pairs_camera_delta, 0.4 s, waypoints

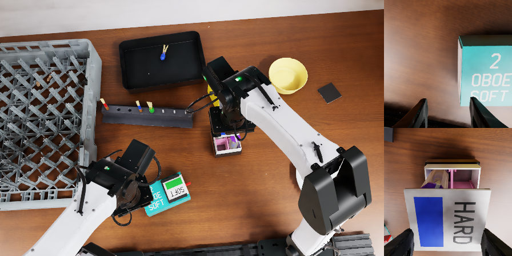R 95 4 833, 0 33 94, 99 -14 6, 55. L -146 187 812, 0 37 93, 92 -36 14, 36. Camera 915, -1 -36 -93

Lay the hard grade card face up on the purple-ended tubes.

R: position x=+3 y=+14 z=+19 rotation rx=-1.8 ry=+1.4 rz=+0.1 grip=-5 | L: position x=+1 y=+0 z=+0 grip=-1
